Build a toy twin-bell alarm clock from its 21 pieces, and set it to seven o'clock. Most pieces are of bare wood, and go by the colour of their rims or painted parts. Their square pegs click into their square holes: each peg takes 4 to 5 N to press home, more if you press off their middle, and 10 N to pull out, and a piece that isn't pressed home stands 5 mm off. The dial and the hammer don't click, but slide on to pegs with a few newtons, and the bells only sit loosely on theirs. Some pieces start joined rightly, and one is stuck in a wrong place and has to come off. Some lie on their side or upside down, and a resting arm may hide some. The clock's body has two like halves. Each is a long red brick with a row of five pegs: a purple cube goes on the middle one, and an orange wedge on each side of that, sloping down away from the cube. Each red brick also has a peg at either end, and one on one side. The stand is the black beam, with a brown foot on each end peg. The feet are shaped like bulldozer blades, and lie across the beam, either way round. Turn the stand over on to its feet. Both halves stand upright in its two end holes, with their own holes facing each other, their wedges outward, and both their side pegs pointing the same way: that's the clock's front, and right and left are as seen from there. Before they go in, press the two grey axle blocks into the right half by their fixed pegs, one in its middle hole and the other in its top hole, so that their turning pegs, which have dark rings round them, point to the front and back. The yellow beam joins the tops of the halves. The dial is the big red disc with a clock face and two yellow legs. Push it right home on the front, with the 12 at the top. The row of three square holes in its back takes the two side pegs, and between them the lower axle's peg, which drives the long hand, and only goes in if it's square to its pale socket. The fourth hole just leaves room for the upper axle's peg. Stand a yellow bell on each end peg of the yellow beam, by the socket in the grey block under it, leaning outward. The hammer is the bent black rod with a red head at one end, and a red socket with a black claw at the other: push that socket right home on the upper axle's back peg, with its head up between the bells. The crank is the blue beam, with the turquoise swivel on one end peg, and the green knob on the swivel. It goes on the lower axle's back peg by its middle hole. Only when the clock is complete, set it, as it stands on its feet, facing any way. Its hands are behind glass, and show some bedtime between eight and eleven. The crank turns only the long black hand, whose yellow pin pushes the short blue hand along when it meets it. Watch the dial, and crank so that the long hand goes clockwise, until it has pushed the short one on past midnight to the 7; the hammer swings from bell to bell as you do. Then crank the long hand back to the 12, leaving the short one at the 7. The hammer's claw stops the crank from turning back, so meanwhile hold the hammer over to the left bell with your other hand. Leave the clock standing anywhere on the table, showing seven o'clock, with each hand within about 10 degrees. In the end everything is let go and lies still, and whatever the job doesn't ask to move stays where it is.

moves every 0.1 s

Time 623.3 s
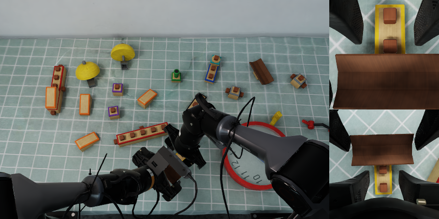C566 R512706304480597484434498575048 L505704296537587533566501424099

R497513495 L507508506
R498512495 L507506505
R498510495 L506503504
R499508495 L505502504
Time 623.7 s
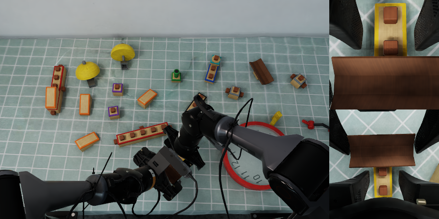C566 R512708304480597484434498575048 L505706296536587533566501424099

R499507495 L505501504
R499507495 L505501503
R499507495 L505501503
R499507496 L505501503
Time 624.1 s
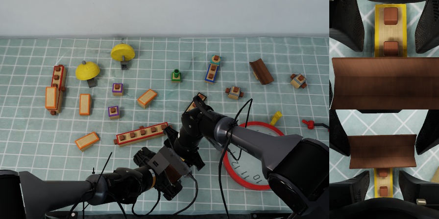C566 R512708303480597484434499575048 L505706296537587533566501425099

R499506497 L505501503
R499503498 L505501503
R500502499 L505501503
R500502499 L504500503
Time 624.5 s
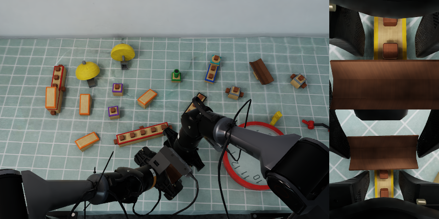C566 R512709303480597484434499575048 L506706297537587533565501424099

R500502499 L503500502
R500502499 L502500502
R500502499 L502500501
L502499501
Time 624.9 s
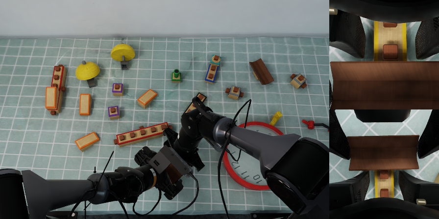C566 R512709303480597483434499575048 L506706297537587533565501424099

L502499501
L502500501
L502500501
L502499501
L502499501
L502500501
L502500501
L502500501
L502500501
L502500501
L502500501
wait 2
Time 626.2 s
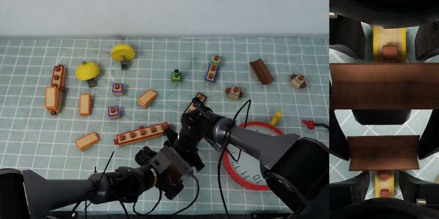C566 R512710303480597483434499575048 L506707297537587533565501424099

hold
hold
R500500500500499500460 L500499500500500500460
R500500500500499500460 L500499500500500500460
R500500500500499500467 L500500500500500500460
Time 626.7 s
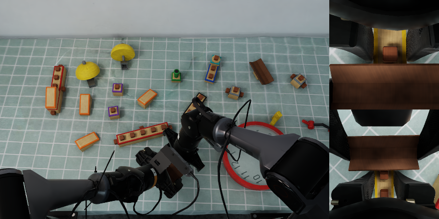C566 R512710303480597483434499575030 L506706297537587533565501424091

R499500500500500500470 L500499500500500500460
R499499500500500500470 L500499500500500500460
R499499500500500500470
hold
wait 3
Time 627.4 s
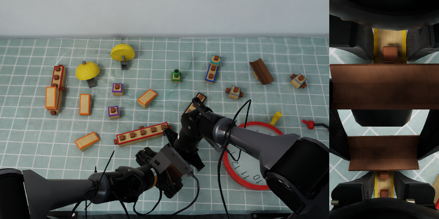C566 R512710303480597483434499575030 L506706297537587533565501424091

R502505499500499499490 L505492502500500498490
R506509497499499497490 L509485503501500495490
R508513495498499496490 L513479504502500494490
R510516493497498495490 L516474505503500492490
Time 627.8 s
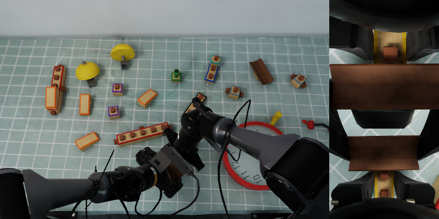C566 R512710303480597483434499575030 L506706297537587532566501424091

R512518492497498494490 L519469506504501491490
R514521491496498493490 L522464506504502489490
R515523490496498493490 L524460507504502488490
R517525489495498492490 L526457507505502486490
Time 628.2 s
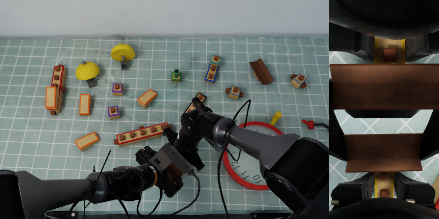C566 R512710303480597484433499574030 L507703297538586533565500424091

R517526489495498492490 L527460507505502486490
R516526489495498492490 L522469505503502489490
R516524489495498492490 L522469504503501489490
R515523489496498493490 L521468505503501489490
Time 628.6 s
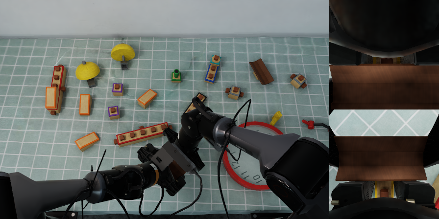C566 R512710303480597484433499574030 L508700298539586534565501424091

R507511494498499497490 L518461504502501490490
R500498499500500500490 L516454503502501492490
R501501498 L514460503501501492490
R502505496 L512470502502500493490
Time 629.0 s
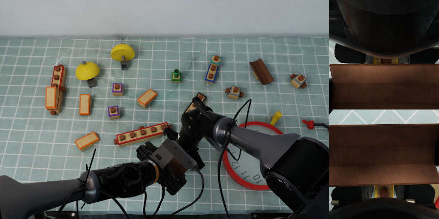C566 R512710303480597484433499574030 L509694298539586533566499425091

R501504497499500499490 L510479502502501494490
R501503497 L504487501501500497490
R501504497 L502490501
R501504497 L503490501501501497490
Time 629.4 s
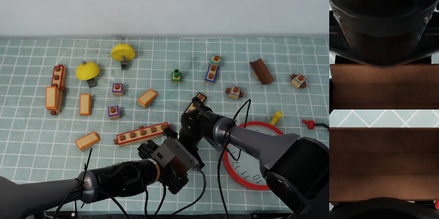C566 R512710303480597484433499574030 L509692298540585533565499424091

R502504498 L503490501502501497490
R502504498 L504491501502500497490
R502504498 L504491501502500497490
R502504498 L503491501501500497490
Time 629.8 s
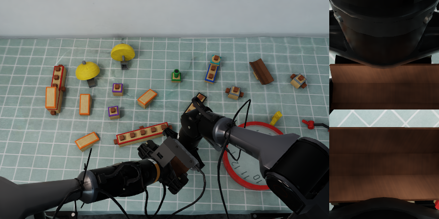C566 R512710303480597484433499574030 L509692298540585533565499424091

R502504498 L503491502502500497490
R502503498 L504491501502501497490
R502503498 L504491501502501497490
R502503498 L504491501502501497490
R502503498 L504491501502501497490
R502503498 L504490501502501497490
R502503498 L504491501502501497490
R502503498 L504491501502501497490
R502503498 L504491501502501497490
R502503498 L504491501502501497490
R502503498 L504491501502501497490
R502503498 L503491501502501497490
R502503498 L503491501501500497490
R502503498 L503492501501500497490
